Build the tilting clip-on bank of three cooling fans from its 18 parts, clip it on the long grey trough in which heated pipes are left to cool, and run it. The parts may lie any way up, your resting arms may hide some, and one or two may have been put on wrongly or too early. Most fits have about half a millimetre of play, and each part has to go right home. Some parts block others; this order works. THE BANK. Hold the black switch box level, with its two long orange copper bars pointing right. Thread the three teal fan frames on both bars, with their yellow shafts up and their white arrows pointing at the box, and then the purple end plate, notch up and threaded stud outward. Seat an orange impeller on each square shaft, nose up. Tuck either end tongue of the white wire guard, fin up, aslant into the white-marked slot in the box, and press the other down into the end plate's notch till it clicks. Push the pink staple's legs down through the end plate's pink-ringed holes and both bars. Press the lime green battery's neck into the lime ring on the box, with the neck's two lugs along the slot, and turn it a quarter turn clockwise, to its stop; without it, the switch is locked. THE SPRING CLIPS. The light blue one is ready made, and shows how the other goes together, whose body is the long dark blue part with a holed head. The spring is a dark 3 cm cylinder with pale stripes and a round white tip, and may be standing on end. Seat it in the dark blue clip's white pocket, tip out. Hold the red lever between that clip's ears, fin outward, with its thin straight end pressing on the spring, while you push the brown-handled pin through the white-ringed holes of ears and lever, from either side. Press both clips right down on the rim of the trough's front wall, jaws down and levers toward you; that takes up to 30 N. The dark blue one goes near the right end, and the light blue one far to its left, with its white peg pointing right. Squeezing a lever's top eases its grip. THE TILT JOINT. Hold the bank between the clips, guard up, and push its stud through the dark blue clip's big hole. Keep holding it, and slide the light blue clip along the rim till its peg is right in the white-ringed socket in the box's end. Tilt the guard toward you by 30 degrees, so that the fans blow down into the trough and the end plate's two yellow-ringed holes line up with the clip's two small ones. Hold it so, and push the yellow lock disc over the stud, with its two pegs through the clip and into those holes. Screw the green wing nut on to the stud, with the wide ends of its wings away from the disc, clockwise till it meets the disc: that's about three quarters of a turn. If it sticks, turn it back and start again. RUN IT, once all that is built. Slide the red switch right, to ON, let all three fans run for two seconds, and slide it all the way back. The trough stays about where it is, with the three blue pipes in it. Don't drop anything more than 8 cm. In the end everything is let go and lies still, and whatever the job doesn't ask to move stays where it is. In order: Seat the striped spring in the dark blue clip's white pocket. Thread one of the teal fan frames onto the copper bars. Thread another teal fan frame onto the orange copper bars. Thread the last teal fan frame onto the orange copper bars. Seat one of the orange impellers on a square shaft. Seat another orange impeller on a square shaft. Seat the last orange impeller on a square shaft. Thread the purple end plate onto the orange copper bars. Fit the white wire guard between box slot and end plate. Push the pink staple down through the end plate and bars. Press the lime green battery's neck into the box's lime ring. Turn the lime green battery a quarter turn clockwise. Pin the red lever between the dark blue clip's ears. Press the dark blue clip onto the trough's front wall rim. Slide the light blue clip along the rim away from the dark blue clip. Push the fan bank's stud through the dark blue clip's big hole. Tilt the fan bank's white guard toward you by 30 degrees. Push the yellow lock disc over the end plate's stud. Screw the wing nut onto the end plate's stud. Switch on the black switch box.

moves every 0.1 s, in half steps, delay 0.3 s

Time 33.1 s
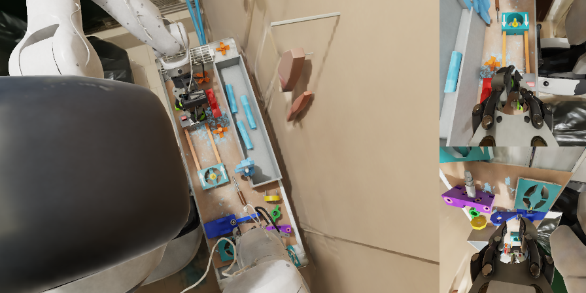C579 R522746232495600508407498463025e518605220 L484747317527560424406501467000e418649380

R542510441498496499500 L492508504
R541512442 L492508504
R540518442498496499500 L492508504
R538520446 L492508504
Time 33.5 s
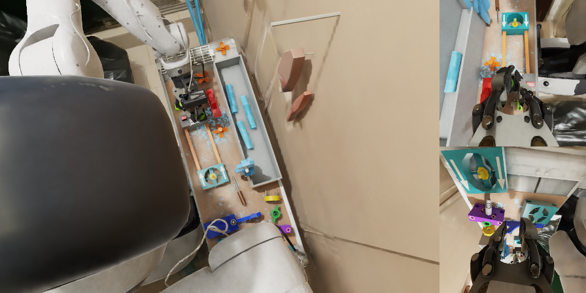C579 R531746222495599511407499462025e515609230 L484747317527560424406501467000e418649380

R531528454499498502500 L492508504
R526532462 L492508504
R512522479 L492508504
R503510491 L492508504
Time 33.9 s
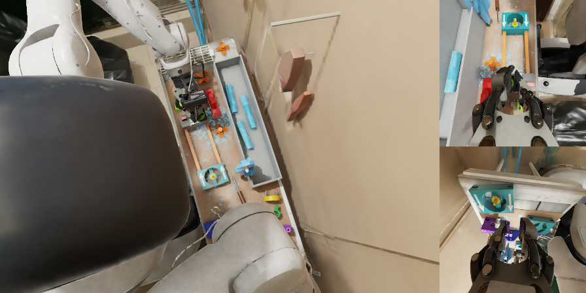C579 R540750211495599512408500461025e516620236 L484747317527560424406501467000e418649380

L492508504
L492508504
L492508504
L492508504
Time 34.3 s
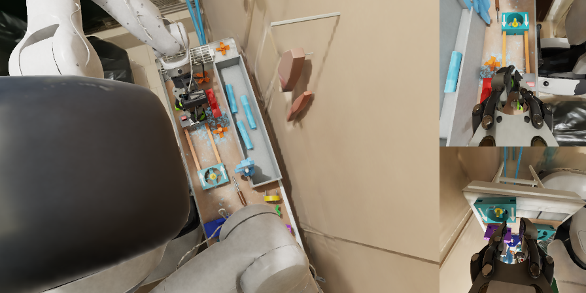C579 R542752208494599511408499461025e518625235 L484747317527560424406501467000e418649380

L492508504
L492508504
L492508504
L492508504
L492508504
L492508504
L492508504
R499514502 L492508504
R499526502 L492508504
R499528502 L492508504
R499520502 L492508504
R499516502 L492508504
R499516502 L492508504
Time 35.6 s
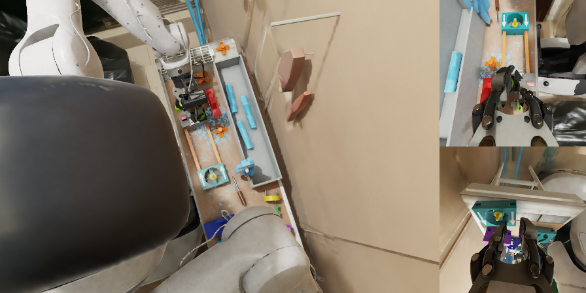C579 R542756208494599511408499460025e519627235 L484747317527560424406501467000e418649380

R499516504e508504488 L492508504
R501514503e509504486 L492508504
R501512504 L492508504
R499512502 L492508504
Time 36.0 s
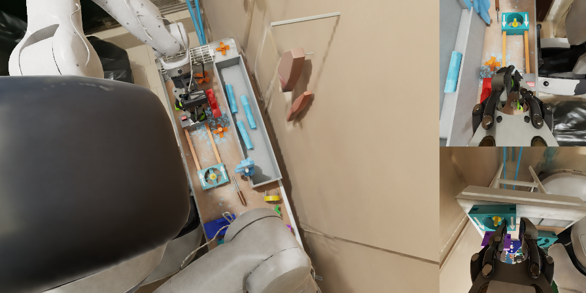C579 R542759208494599510408499460025e520630234 L484747317527560424406501467000e418649380

R499510504 L492508504
R501504503500500500474 L492508504
R499502502500500500474 L492508504
R499502502500500500480 L492508504
